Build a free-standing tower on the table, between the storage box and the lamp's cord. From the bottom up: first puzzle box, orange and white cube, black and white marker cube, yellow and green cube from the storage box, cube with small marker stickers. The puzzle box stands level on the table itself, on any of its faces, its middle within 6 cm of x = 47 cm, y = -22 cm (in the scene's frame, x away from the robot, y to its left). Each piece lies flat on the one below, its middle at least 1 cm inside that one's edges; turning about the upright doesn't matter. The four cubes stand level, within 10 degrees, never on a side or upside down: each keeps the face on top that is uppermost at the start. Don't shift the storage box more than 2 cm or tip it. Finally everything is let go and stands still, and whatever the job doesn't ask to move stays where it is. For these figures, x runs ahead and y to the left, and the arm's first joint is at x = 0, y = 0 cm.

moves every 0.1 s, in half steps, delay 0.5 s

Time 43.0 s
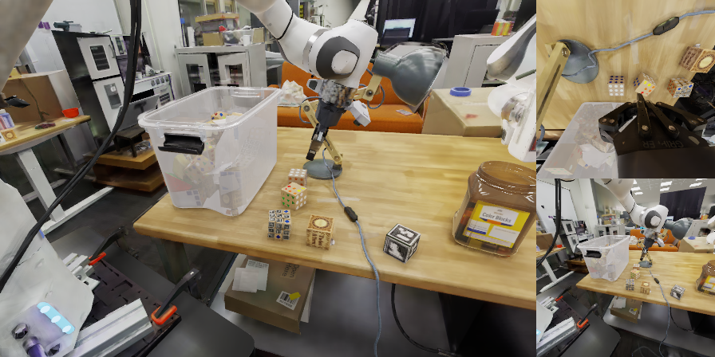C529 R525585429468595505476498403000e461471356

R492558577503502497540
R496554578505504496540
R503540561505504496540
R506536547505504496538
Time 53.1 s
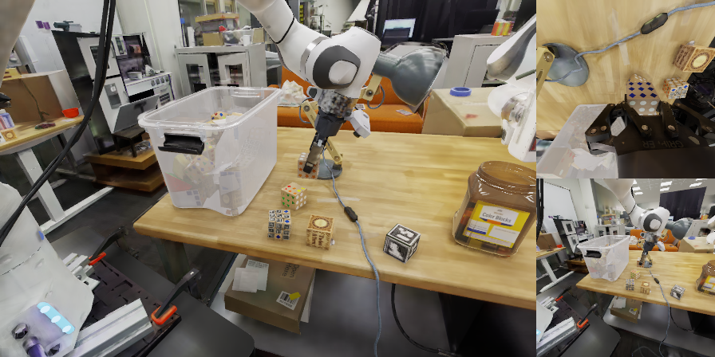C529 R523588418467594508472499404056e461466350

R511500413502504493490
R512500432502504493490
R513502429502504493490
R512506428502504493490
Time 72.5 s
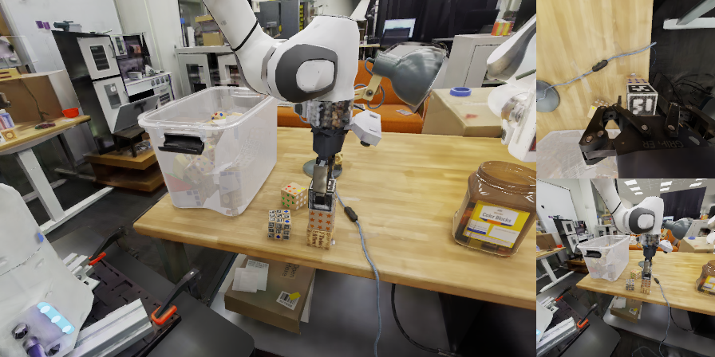C529 R527586379499600499467499405081e446446337

R441378530507514502500
R410380545510518503500
R390390555510520503500
R379402561510520503500
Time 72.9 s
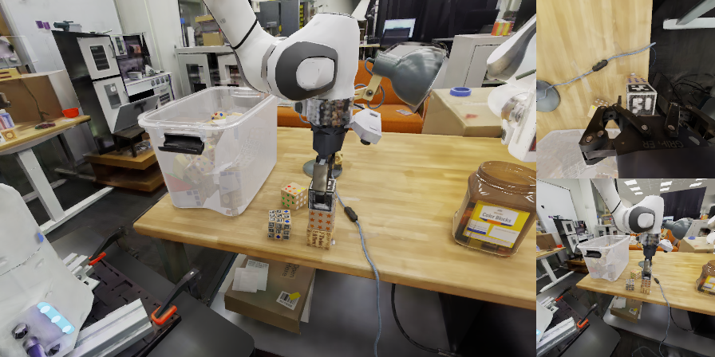C529 R526583379499600499467499405081e443444336

R378410561511520502500
R378416563511522502500
R382418562511522502500
R394430555511520502500
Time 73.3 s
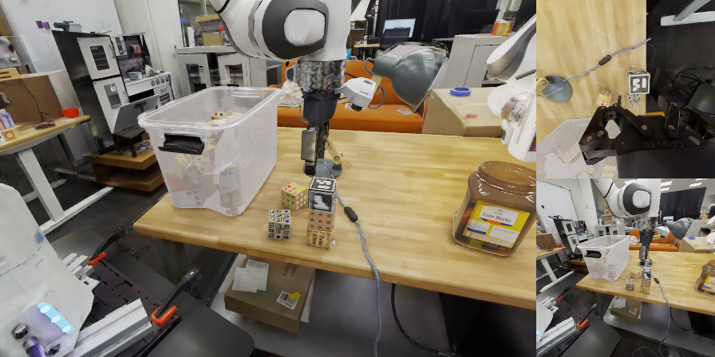C529 R518565385498600501461500408081e432438332

R408440550511518502500
R418448544511516500500
R445466530509512501500
R445474535509512501500
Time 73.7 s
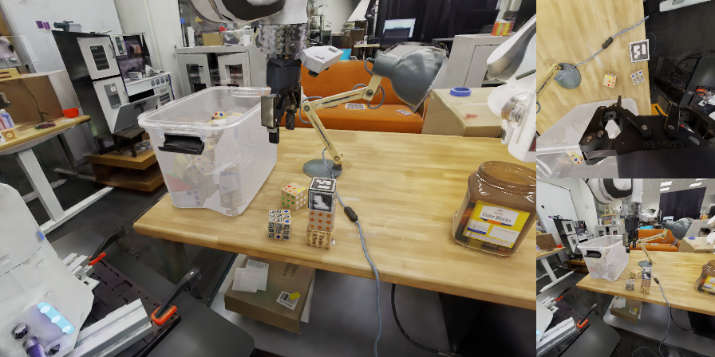C529 R498550397497600505451503413081e415433328

R441478543510512503500
R430478553510514503500
R444482544507510502500
R440488547507512502500
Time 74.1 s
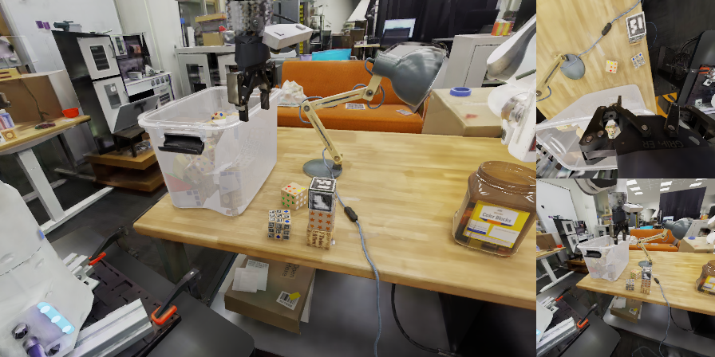C529 R487543403498600508445505416081e406432324

R437494550509512501500
R430500559510514503500
R447500549509510501500
R451510554510512498500
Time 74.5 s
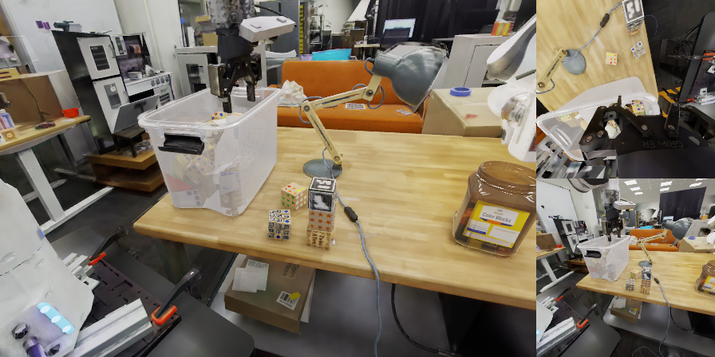C529 R479540409498599510441507420081e401431323

R453522557512514498500
R445532567515514499500
R458526555513510500500
R461536557511510500500
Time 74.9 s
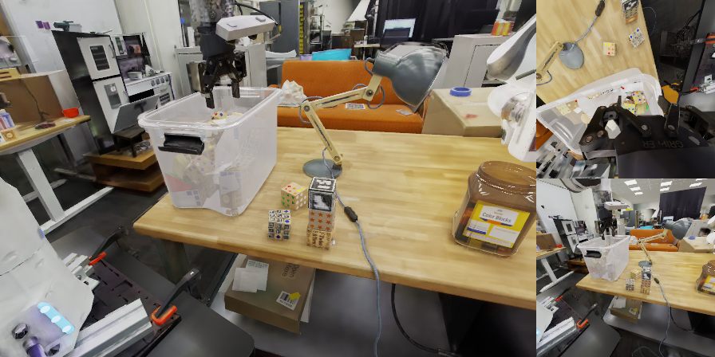C529 R468540415497599511437506423081e398431322

R465546562511512500500
R459558570511512500500
R467550561511508502500
R469556562510506503500
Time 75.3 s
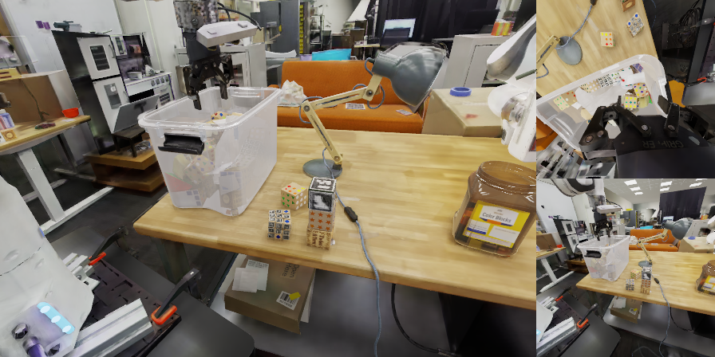C529 R460542422498599513433509426081e397432323

R472562563507504502500
R471568566507504502500
R476560558506502500500
R481556554
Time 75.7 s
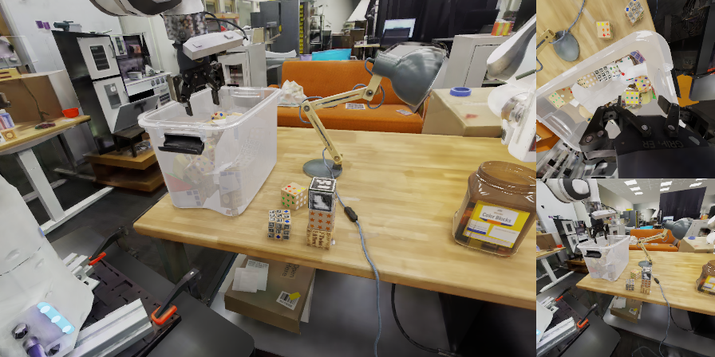C529 R453548428500599515430511429081e399432325

R488550549
R492544548
R493538545
R495532544
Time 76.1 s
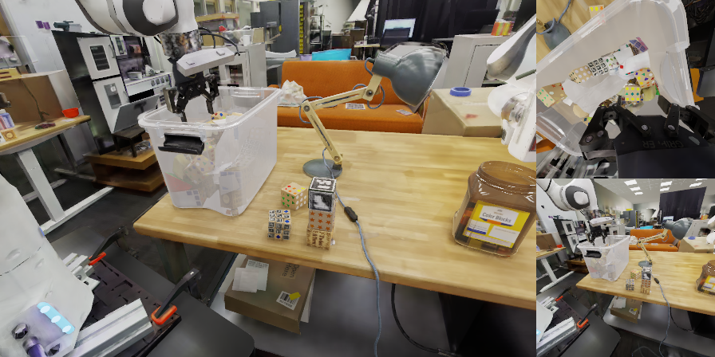C529 R447556433499599516428511431081e403432330

R497526544505500502500
R499522543507500502500
R499520543507500502500
R498520541507498502500
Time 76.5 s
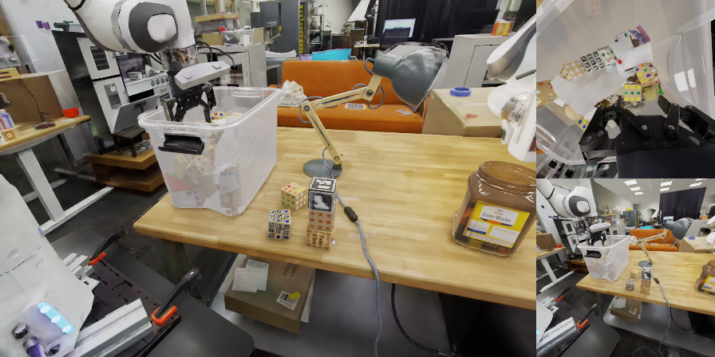C529 R444564436500599516428511431081e408433335

R498520541506498500500
R499514539506500500500
R502510535507500502500
R503506533507500502500
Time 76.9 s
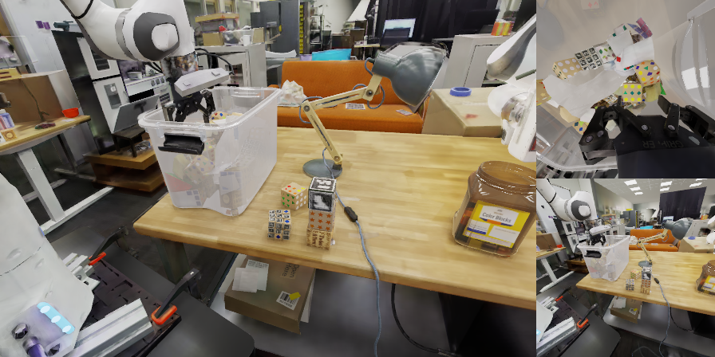C529 R443566438500599516428511431081e411434337

R505502532507500502500
R506502530507500502500
R506502530506500500500
R505504526
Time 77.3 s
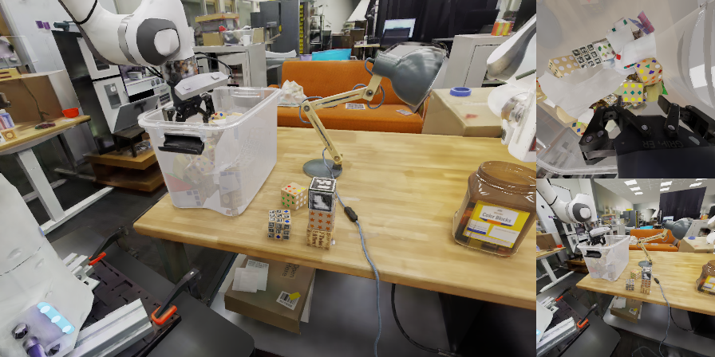C529 R442568439500599516429511431081e413435339

R502504518
R502504510
hold
hold
